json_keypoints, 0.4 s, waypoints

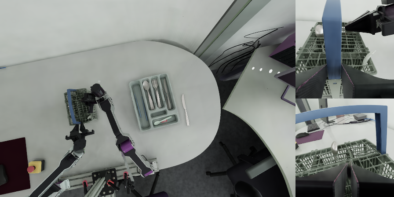R 512 34 137, 14 91 -39, 97 -21 -13, 5. L 374 67 135, 87 2 -49, 3 -100 0, 17. Camera 348 -358 1094, 10 -2 -99, -20 -98 0
{"right": {"points": [495.2, -75.0, 184.0, 500.4, 36.6, 138.5, 524.4, 31.5, 135.4]}, "left": {"points": [269.5, 64.5, 194.5, 374.4, 49.2, 135.4, 373.4, 85.8, 135.4]}}

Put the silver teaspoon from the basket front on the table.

{"right": {"points": [496.6, -79.4, 279.4, 503.6, 31.6, 233.3, 523.0, 27.5, 230.7]}, "left": {"points": [269.3, 64.7, 194.5, 374.0, 57.6, 135.4, 373.5, 77.6, 135.4]}}
